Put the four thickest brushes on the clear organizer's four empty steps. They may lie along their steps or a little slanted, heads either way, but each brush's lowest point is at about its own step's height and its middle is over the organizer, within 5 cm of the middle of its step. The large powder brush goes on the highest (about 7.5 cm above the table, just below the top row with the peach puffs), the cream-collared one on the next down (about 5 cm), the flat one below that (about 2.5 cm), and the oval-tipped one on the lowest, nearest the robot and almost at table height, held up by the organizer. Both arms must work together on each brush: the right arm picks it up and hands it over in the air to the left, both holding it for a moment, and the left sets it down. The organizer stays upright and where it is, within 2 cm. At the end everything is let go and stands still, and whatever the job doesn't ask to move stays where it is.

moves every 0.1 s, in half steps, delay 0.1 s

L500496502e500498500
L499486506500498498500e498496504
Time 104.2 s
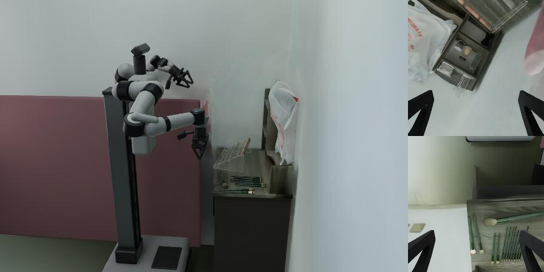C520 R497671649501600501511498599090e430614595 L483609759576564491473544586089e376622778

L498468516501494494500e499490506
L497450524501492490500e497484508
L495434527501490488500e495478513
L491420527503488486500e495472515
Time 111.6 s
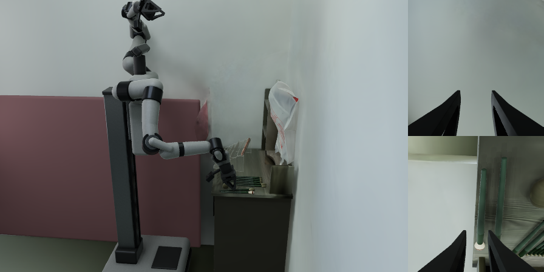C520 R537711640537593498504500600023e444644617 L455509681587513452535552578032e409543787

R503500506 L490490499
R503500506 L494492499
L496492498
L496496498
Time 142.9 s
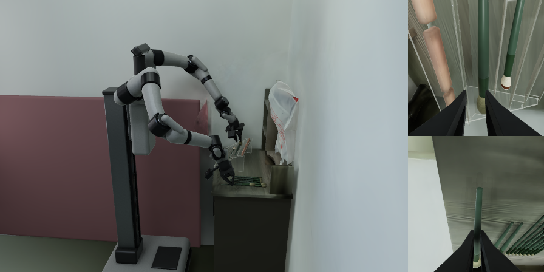C520 R536709649537593503497497600007e455618609 L552688742529595510408525530021e483580767

R498450518515490505494 L490470465493520491508
R503456526516490502494 L490478465493522491500
R498456542523486504494 L492480459493528489500
R495456553527484505494 L488480445489534487500
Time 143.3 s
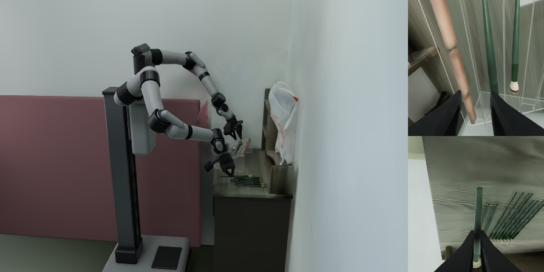C520 R535700655533593517490486598007e455614608 L551683734537593500416533543030e480575768

R501456552527484505494 L490480443488534485500
R500462554527484505494 L489484449489532487500
R498466561529484505494 L489488449489532487500
R498470561527484505494 L490488445489532487500
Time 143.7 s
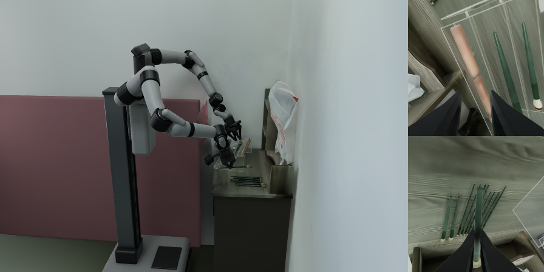C520 R534693665527589538480467592007e457614609 L549679722544588482432545557030e480574769

R500472560527484505494 L488492445489534487500
R499474562525482505494e518524522 L486494441489534487500
R498474559523484506494e516524522 L488496447491528489500
R495484547519490504494 L492502465495520492500
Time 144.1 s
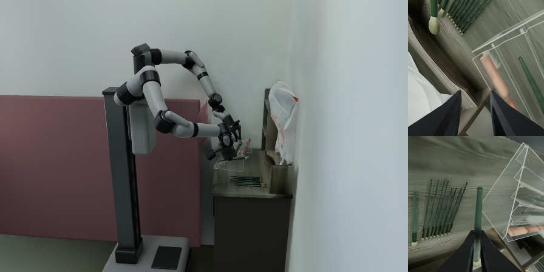C520 R535687676519581555472451582007e460616612 L548676710547581465452557566030e480574768

R492490537513492505494 L493504471498514496500
R493490527508492503494 L493504475498512496500
R497486524508494503494 L493504475496510496500
R498486520508496501494 L496502480498508498500
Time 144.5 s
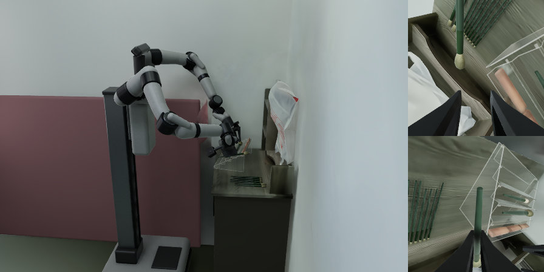C520 R533685683514577563469443576007e462619615 L548676704546578457461561569030e482576766

R498488516506496501494 L496502484498508498500
R497488514504496502494 L497502486498506498500
R499488514504496502494 L497502490500504498500
R501488512e501512506 L497502490500504498500
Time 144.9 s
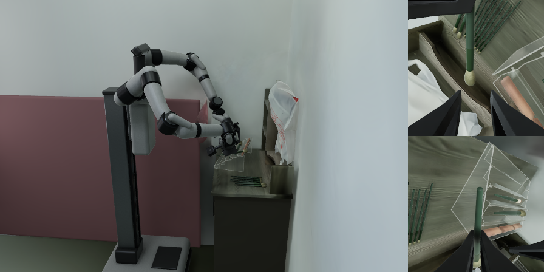C520 R533684686512575565469440574007e463620616 L547676701545577454465562570030e482577765

R501488510504498500494e500514504 L499500490500504498500
R497494510504498500494 L499500492498504498500
R489502511 L497500492
R493500509 L498502496
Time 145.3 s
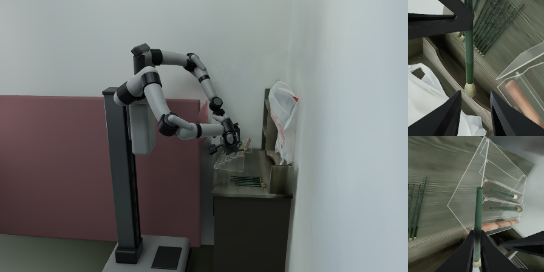C520 R534682687512573567469439573007e463621617 L547676699545576452468563570030e483577765

R495498507
R494498505
R494498505
R494500505
R496500504
hold
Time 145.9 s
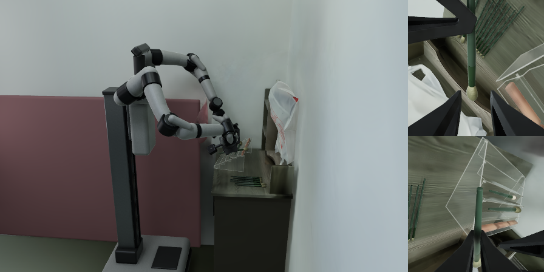C520 R534682687512573567468439572007e463621617 L546677699545576452468564570030e483578764

hold
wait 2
L509510487
L515522474502502500500
L513532468
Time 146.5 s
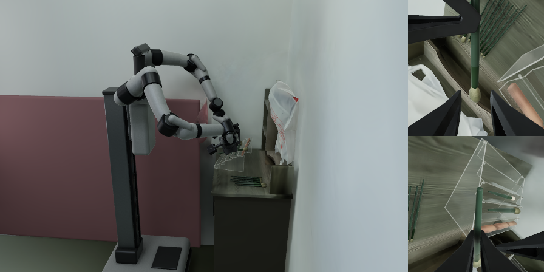C520 R534682688511573567468438572007e463621617 L548677697545575452469564570030e484579763

L507536473
L503530486502500502487
L503520494502500502487
L504508500502500500474
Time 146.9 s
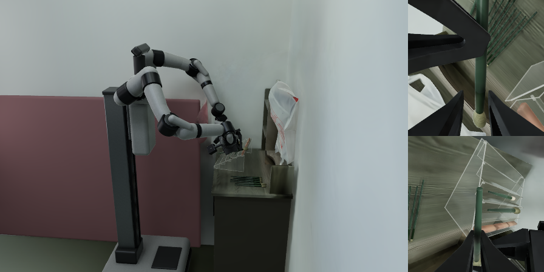C520 R534682688511573567468438572007e463621617 L549683692544575451470564571016e486584760

Re498510502 L504502502502498500483
Re498510502 L502498500500500500492
R496500502 L502498500500500500492
L502500502500500500492
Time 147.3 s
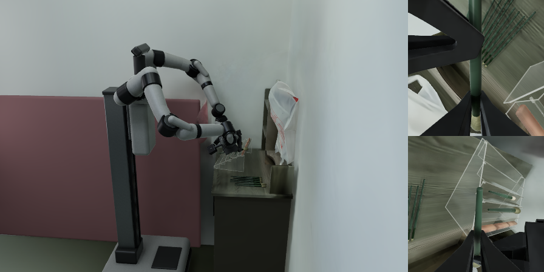C520 R534682687511573567468439572007e463622617 L549684692544576451469563571008e487585759

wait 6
R498502500500498502516
R500502500500498502516
R500500500500500502513
R504500496 L494500497
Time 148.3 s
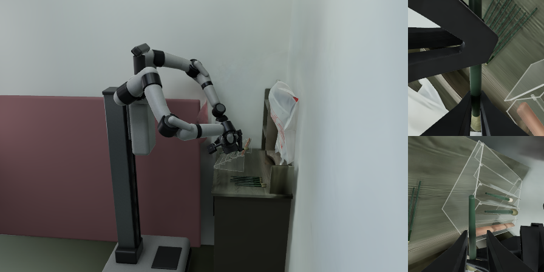C520 R533682689510573568467438571021e463623618 L550684693544575452469563571008e487585759

R505502493 L494500497
R506502495 L494502497
R504500496 L494502499
R498474502 L493494525502494502492
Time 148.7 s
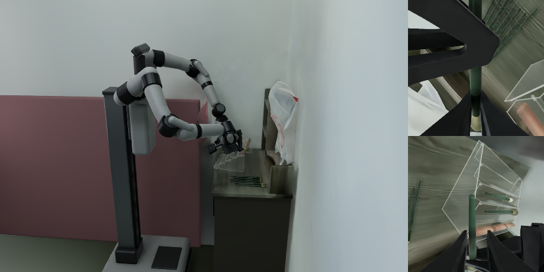C520 R533682689510573568467438571021e463622617 L550684692544575451469564571008e486584760

R497448510 L489486549504488504492
R511460487496502496500 L490486573509478509492
R522488459492504497500 L497484585513470511492
R516506460492504499500 L496488559509478507492
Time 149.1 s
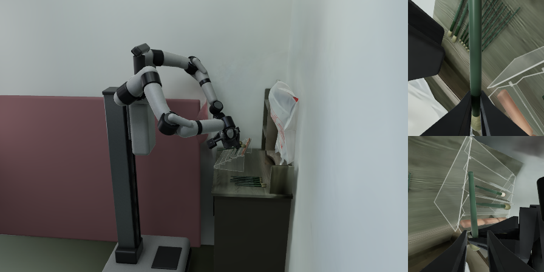C520 R534675688512573567468439573021e463619616 L547681703545580460457559568008e484580764

R525522455484510498500 L493490553509478509492
R537528454477516496500 L490494561513472513492
R534522462479514496500 L493494549511480509492
R531520473481514496500 L495494551509478507492
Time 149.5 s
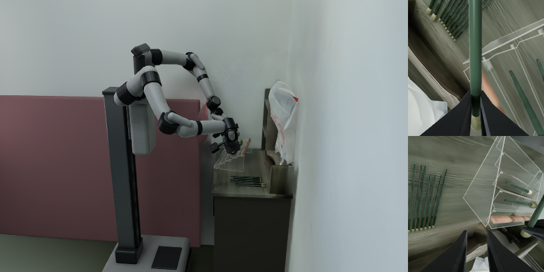C520 R538681679517580557473448581021e463619616 L545680711545584470445553565008e481576767

R537528470475518493500 L488498562511470513492
R541534468471520493500 L485502572514464515492
R535538468471520495500 L489500571515464512492
R535538474473520495500 L487504570514466515492
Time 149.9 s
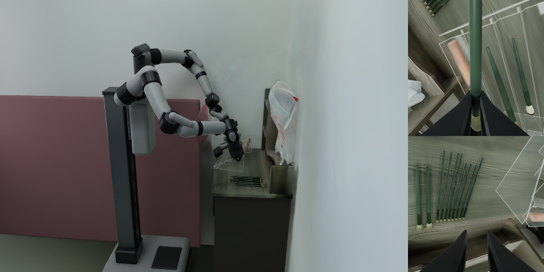C520 R546688672526588539482465592021e464619617 L544680722543589486428543555008e479573769

R535540474473520495500 L485506570514466517492
R532548475471520495500 L486514576514466515492
R530552477471520495500 L488520574513466513492
R517534490484512498500 L493516549509478509492
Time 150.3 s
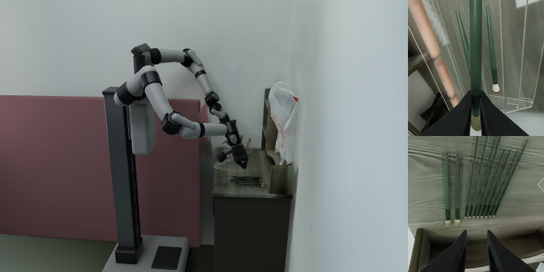C520 R554697665535593513498487599021e467621621 L541682737534594505412530538008e478572771

R508542495486510499500 L495530545507484507492
R513550489482512498500 L489546547505484508492
R511560491482512498500 L488554554507480509492
R500538504490506499500e500528522 L491532531505488506492
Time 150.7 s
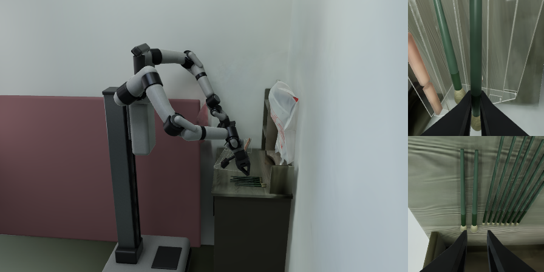C520 R556704663537593502504496600021e468624625 L539688745529595512408525530008e478575771

R501520506 L497528512
R500516504 L500532504
R502512504 L501538508
R500514504 L501532506
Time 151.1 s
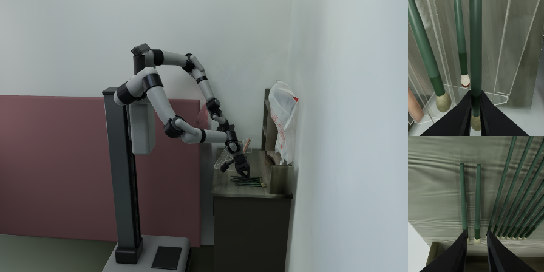C520 R556709663537593497506501600021e469628628 L538694748526595514406522527008e480579771

R500512504 L502522502
R501508506 L504516502
R502506504 L504514502
R502506502 L504512502
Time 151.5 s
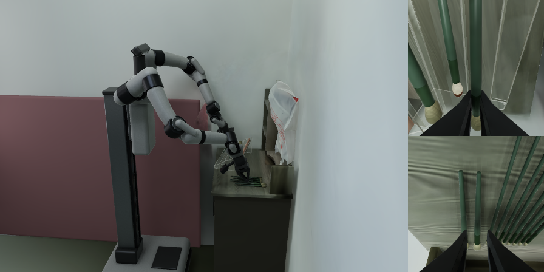C520 R556712663537593497506501600021e469628629 L538699749526595515406522526008e481583771

R500506504 L506512499
R501504506 L506512499
R502506504 L504512500
R502506504 L502510500
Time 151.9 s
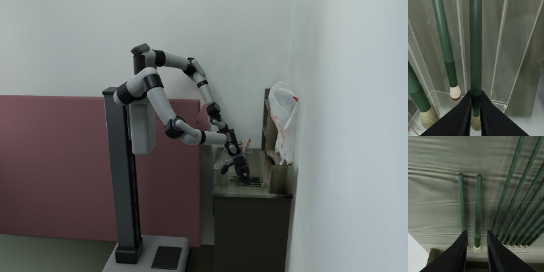C520 R556712663537593497506501600021e469629630 L538701749526595515406522526008e482584771

R500502504 L504504500
R503500506 L506500497
L506500497
R502500504 L506500497
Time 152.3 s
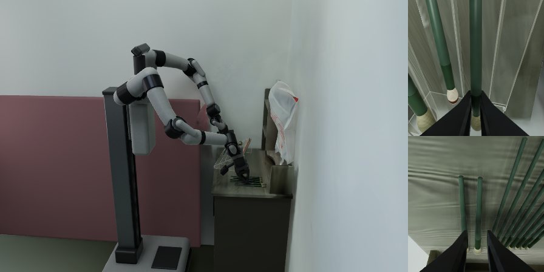C520 R556713663537593497506501600021e469629630 L537701749526595515406522526008e482585771

L506500499
hold
hold
hold
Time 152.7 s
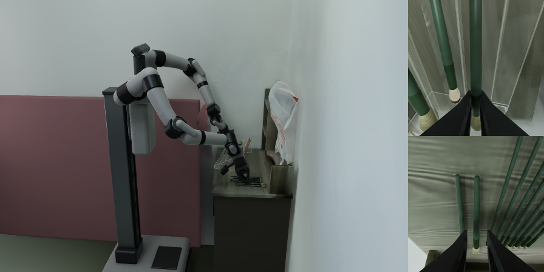C520 R556713663537593497506500600021e469629630 L538701749527595514406522526008e482586770

hold
R500504500502500500493 L500512500
R502510500502500500493 L498524500
R502514498 L496532498
R500516502 L496534498
R500512504 L498526498
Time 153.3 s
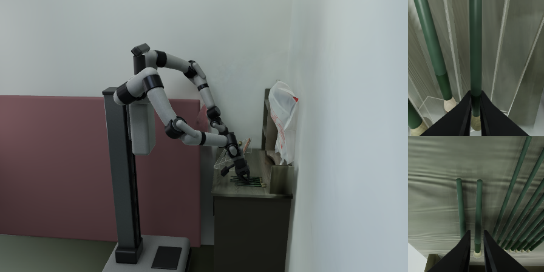C520 R557715663537593498506500600014e469630631 L538707749527595515406523527008e483589770

R498508502 L498520498
R500504500 L498512498
R500504500 L500508498
R500502500500500500486 L500504500500500500514
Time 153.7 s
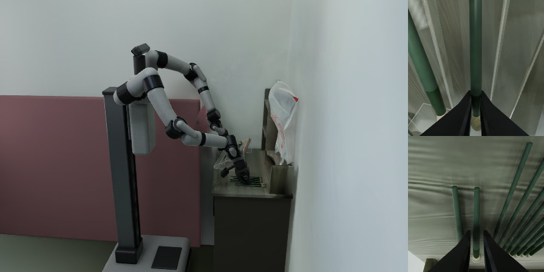C520 R557717663537593498506500600014e470630632 L538709749527595514406522527008e483592769

R500500500500500500486 L500502502500500500506
R500500500500500500494
R500500500500500500494
R500500500500500500494
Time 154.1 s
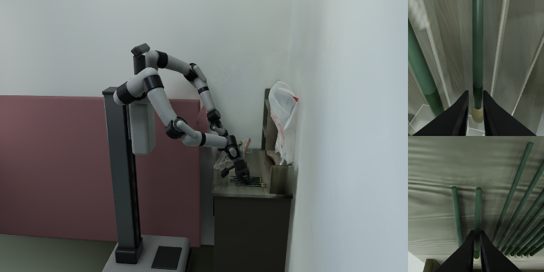C520 R557717663538593498506499600007e470630632 L538710749527595514406522527015e483592769

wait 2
R500486500 L498480502
R500472500 L498460502
R498454500500498502494 L495442490500502500500
R493448493500496502494 L497432488500502498500
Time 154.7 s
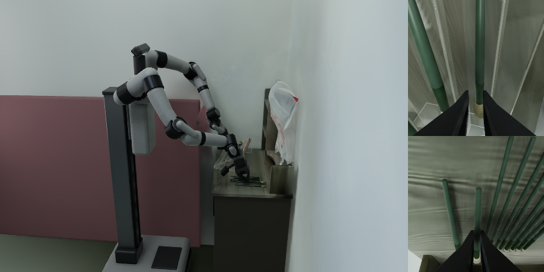C520 R556713665537593500506497600007e469629630 L538704747528595512407524528014e482588770

R492436499508490501494 L494432464495516494517
R485432506519484504494 L497432448493526489517
R475442513523482506494 L501442438491534487511
R475446515523482504494 L505452435488534485500
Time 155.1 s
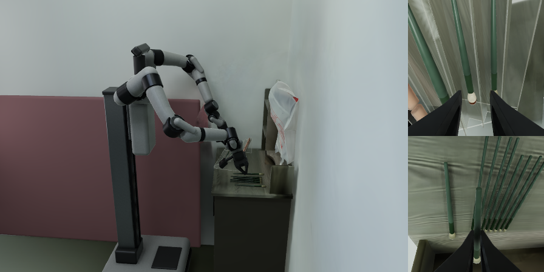C520 R553701668534593514497486599007e467625624 L538692737535594502414531540030e480579771

R472456521523482504494 L506460441488534485500
R472462523525482505494 L502466443489534487500
R470466523525482505494 L504470443489534487500
R470466525525480505494 L504472441489532487500
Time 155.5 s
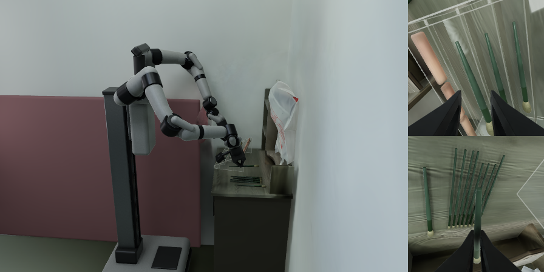C520 R548695673529590532487470595007e466623621 L540686726542590487427542554030e479575771

R469468527523480504494 L504474439491532487500
R467472528523482504494 L503476435491534487500
R465474530523482504494 L505478431489534487500
R466482526521484504494 L508482443491528487500
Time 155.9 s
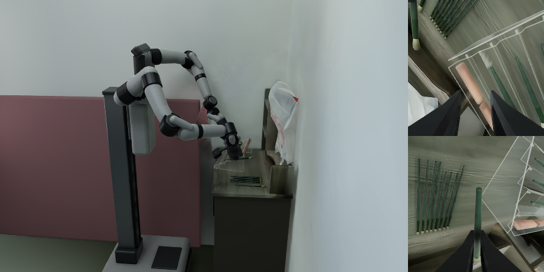C520 R541688681520582554475451583007e464622619 L541680711545583467448555566030e479575769

R472490517515488505494 L508488459493520491500
R475490513509490505494 L504490461495516494500
R479486510506492503494 L506492465495512494500
R483486510506494501494 L502496466496510496500
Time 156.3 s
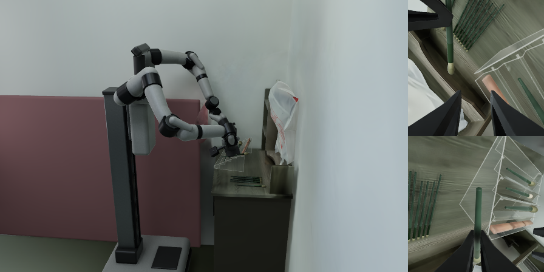C520 R537685686515577563470443577007e464623618 L543677704546578458460560569030e481575767

R485490506504494502494 L501500472498508496500
R484494504504496504494 L502500478498508496500
R486494505504496504494 L500498484498506498500
R486496503 L501498488
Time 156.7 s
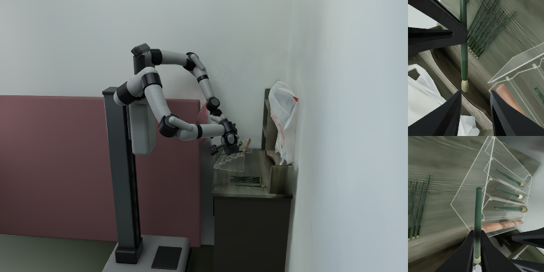C520 R536683687513575565469441574007e463623618 L543677700545577454465562570030e482576765

R488498501502496502494e494512499 L501498488500504498500
R488498501e494512501 L503498488
R488500503502496502494 L501500488498504498500
R488498505 L501500488
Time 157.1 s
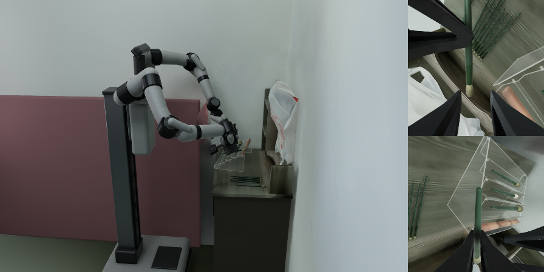C520 R535682687512573567468439573007e463624618 L544677698545576453467563571030e483577764

R490498503 L499500492
R492500501 L500500496
R492502499
R494502499
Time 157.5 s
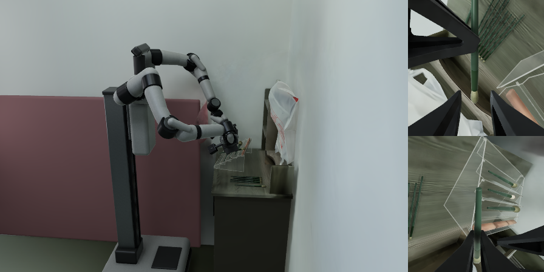C520 R535682688512573568467439572007e463624618 L544677697545575452468564570030e483577764

R494502499
R494502501
hold
hold
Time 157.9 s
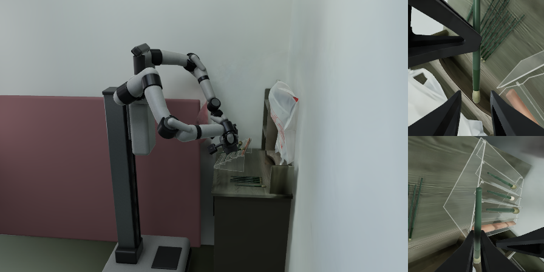C520 R534682688511573568467438572007e463624618 L544677697545575452468564570030e483577764

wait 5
L503512492
L506524483
L506530479
L506530479
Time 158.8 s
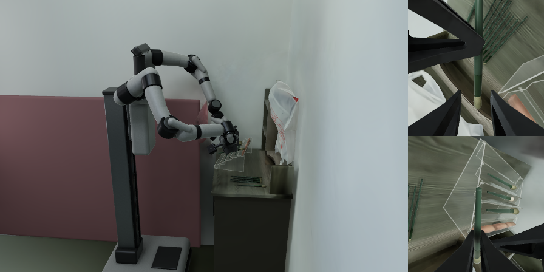C520 R534682688511573568467438572007e462624618 L544680694544576452468564570030e484579762

L509520487502500500486
L507512491502500498486
L504506498502500498475
L504504504502498498484
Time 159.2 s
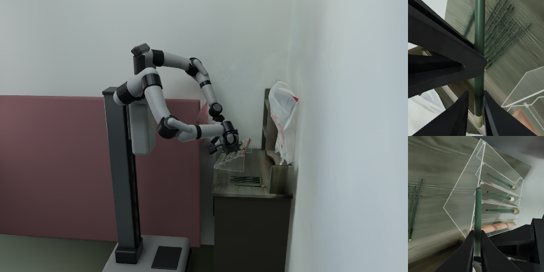C520 R534682688511573567467439572007e462624618 L545684691543576452468563571008e486583760

L504498504500498498492
L504498504500498498493
L504498504500498498493
L504498504
L504498502
L504498502
L504498502
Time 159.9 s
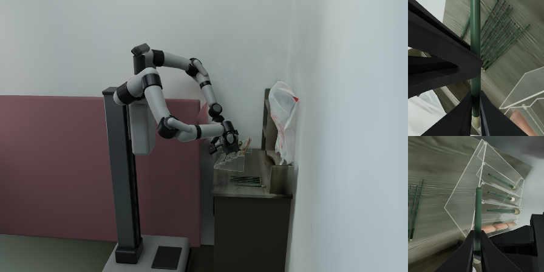C520 R534682688511573567467439572007e462624618 L545684691544576452468563570008e486583760

L504498502
L504498502
R502500500502500500524 L504498502
R502500500502500500524 L504498502
R500502498500500500519
L496502500
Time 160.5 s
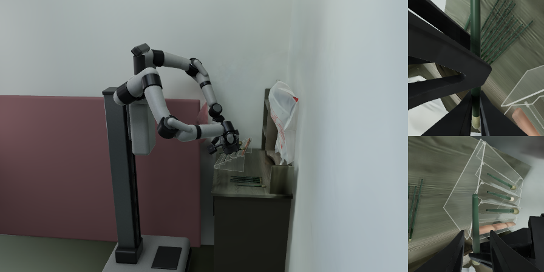C520 R534682688511573568467438572028e462624618 L546683691545575452468564570008e486583760

L496502500
L496502500
L496502500
R499476506 L491500525502496504493
R495454513 L483496550505490506493
R497460506 L477498569509480511493
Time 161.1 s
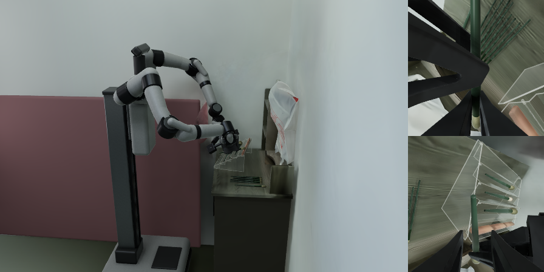C520 R533680689510572568468437571029e462624617 L545683694545576453466563570008e485583761

R503480492 L480496575511472513493
R501496488 L486496554509478509493
R501494486 L485500552511478509493
R501490486 L480506562513470513493
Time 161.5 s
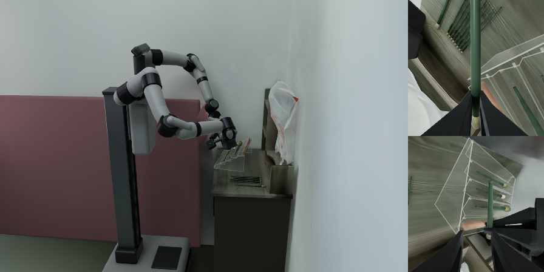C520 R532676690510572569467437571029e462622616 L542682706546581464452557566008e482578766

R502486484e495498494 L477508569514466517493
R504484483e495498494 L479510571514466517493
R503486486 L479510567514466515493
R495494486 L474512563514466517493
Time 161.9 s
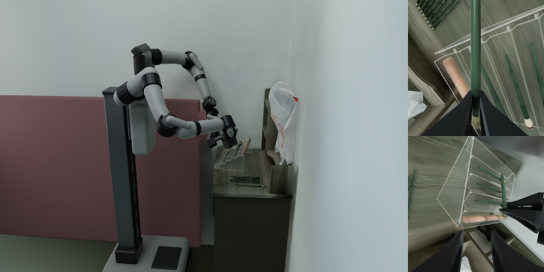C520 R533673687511572568467438571029e461621615 L539684719545588482433546557008e480575769

R497490486 L472518563514466517493
R499488486 L477518565514466517493
R499490486 L475526565514466517493
R501486486 L473532567512468517493
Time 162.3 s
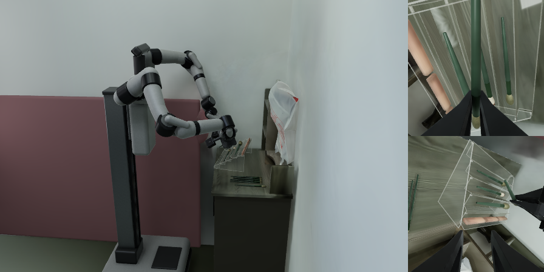C520 R531672686510572568467437571029e461621614 L536687732538593500417534543008e478575771

R503486488 L480524542507480511493
R505488489 L484530542507484507493
R505488489 L485540546507484507493
R503486490 L479548550507482509493
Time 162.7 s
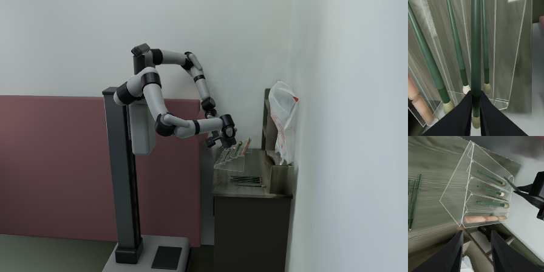C520 R531671684510572568467437571029e460620613 L533692742532594510409527533008e479577772

R503488490 L483532530503488508493
R503490492 L489530513500494504493
R503490494 L495532509
R503490494 L493538507
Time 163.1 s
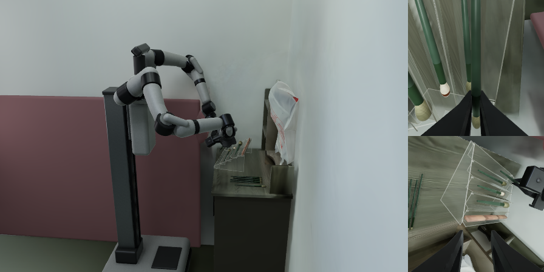C520 R531670683510572568468437571029e460619612 L531698748528595514406523527008e479581773

R503490494 L492532501
R503490494 L495524494
R503490494 L497518494
R503490494 L499516494
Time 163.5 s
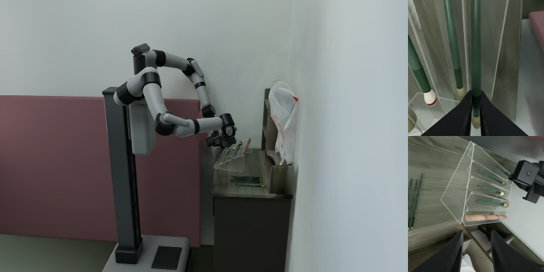C520 R531670683510573568468438571029e460618612 L530704750527595515406523526008e480586773

R503492494 L497514494
R504492496 L497514494
R504492496 L497512492
R504492496 L499512494
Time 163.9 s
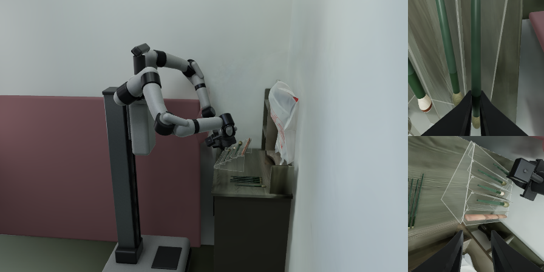C520 R531669683510573568468438571029e459618612 L530706750527595515406523526008e481587773

R504492496 L499510494
R502496498 L499506492
L499504492
L499502492
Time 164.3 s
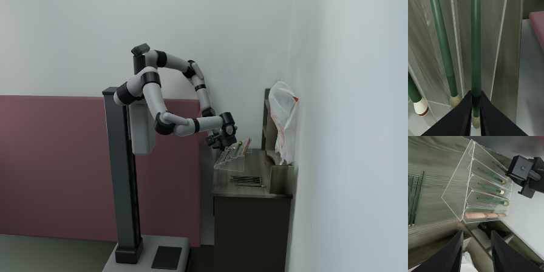C520 R531668682510573568467438571029e460618611 L530707751527595515406523526008e481588772

L499502492
L499502492
L499502494
hold
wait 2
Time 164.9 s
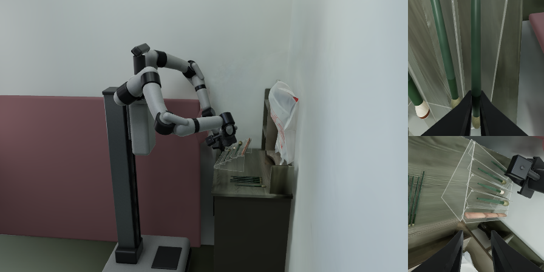C520 R531668682510573568467438571029e460618611 L530707750527595514406522526008e481589772

L500512500
L500524500
L498532498
L496532498
L498526496
